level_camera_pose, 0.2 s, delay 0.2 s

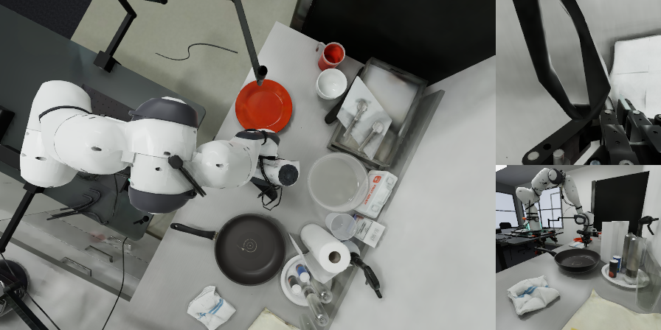R 88 1060 36, -11 99 12, -72 -16 68, 9. Camera 1080, 0 100 4, 100 0 0
R522765259489599512428484568009

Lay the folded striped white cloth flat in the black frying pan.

R517741263488599512428483568000
